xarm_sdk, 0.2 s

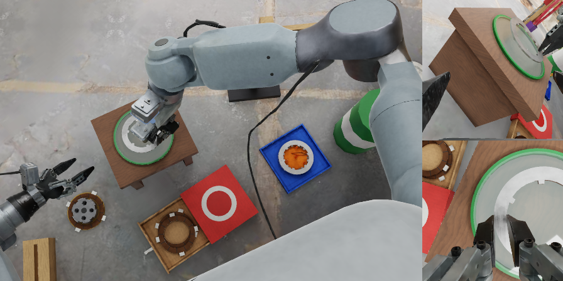R 405 58 200, -17 30 -94, 86 50 0, 14. L 425 242 201, 33 -88 -35, -57 -48 66, 101. Camera 123 30 1200, 22 -10 -97, -40 -92 0
right.set_servo_cartesian([405.1, 57.9, 199.7, 179.9, -20.2, 120.2])
right.set_gripper_position(114)
left.set_servo_cartesian([425.3, 242.1, 200.5, 117.4, -41.5, 1.8])
left.set_gripper_position(843)

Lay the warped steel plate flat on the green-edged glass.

right.set_servo_cartesian([403.8, 56.4, 190.6, 180.0, -20.3, 120.2])
right.set_gripper_position(0)
left.set_servo_cartesian([425.4, 242.3, 200.6, 117.5, -41.4, 1.7])
left.set_gripper_position(850)
